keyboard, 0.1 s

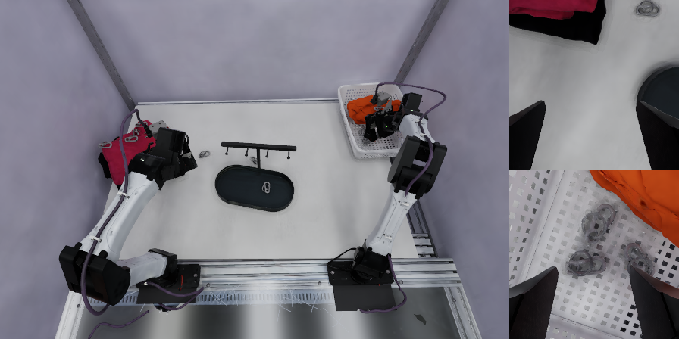R 456 890 709, -26 73 63, 90 -6 44, 65. L -267 749 463, -27 72 64, 90 -5 43, 84. Camera 955, -2 86 52, 100 2 0

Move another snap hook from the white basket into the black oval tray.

-
